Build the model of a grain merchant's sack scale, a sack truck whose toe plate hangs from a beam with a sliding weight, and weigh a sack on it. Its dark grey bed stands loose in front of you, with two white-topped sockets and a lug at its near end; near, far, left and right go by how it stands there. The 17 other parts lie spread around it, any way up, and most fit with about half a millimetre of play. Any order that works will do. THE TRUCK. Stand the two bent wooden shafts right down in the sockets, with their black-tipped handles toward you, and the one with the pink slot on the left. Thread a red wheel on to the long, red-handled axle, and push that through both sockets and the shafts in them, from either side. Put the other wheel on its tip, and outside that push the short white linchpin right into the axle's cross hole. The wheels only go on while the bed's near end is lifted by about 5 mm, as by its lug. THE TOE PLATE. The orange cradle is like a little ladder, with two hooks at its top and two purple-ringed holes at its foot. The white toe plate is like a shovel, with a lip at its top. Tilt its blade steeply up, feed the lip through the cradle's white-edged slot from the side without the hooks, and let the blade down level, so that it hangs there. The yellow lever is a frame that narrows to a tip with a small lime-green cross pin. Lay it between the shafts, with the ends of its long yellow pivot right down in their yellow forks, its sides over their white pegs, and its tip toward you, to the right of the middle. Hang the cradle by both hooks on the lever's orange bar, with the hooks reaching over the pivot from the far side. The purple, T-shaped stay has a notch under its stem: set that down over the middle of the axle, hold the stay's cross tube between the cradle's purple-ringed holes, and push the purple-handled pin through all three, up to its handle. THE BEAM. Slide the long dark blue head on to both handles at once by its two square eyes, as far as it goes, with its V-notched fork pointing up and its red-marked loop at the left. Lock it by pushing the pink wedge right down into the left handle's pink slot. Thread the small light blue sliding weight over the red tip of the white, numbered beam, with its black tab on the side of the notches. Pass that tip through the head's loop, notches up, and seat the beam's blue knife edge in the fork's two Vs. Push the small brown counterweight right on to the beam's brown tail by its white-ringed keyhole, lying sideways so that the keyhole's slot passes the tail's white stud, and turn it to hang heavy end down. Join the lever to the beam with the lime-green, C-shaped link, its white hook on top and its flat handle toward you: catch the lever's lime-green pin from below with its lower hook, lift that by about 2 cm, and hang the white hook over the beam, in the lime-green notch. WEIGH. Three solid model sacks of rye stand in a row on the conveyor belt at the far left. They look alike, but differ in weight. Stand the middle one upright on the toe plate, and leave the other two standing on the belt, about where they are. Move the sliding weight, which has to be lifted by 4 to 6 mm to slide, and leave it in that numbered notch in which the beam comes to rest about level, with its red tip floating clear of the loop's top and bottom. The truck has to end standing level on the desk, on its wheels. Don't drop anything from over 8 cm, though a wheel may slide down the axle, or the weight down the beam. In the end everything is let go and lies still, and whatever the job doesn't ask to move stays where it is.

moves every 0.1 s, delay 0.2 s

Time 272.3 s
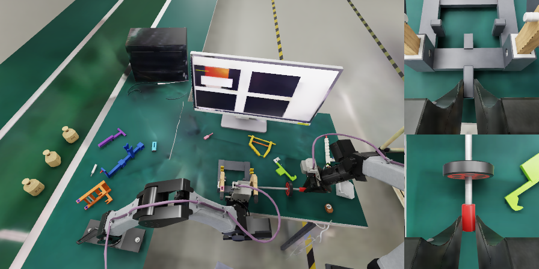C553 R599710341436577501504502600016 L533717330508543590600501491012

R489506496496497503490
R489506496496497503490
R489506495496497504490
R489505495496497504490
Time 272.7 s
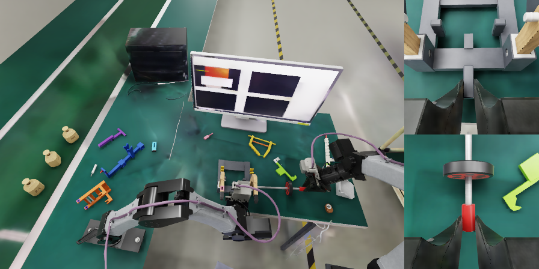C553 R599710342436577501503502600016 L533717330508543590600501491012

R489504495497497504490
R489503495497497504490
R490502495498497504490
R490501495498497504490
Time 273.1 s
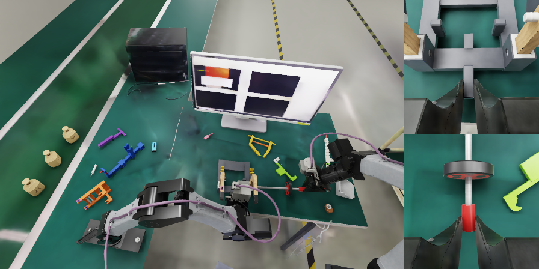C553 R599712342436577500503503600016 L533717330508543590600501491012

R490501494498497504490
R489501494498497504490
R490501494498498504490
R490501494498498504490
R490501494498497504490
R490501494498497504490
R495501495498499503490
R499500495499500502490
R502500496499501501490
R505500496499501500490
R504500496
R504499494
R504498491
R504498489
R504497487
R504497488
R504497491
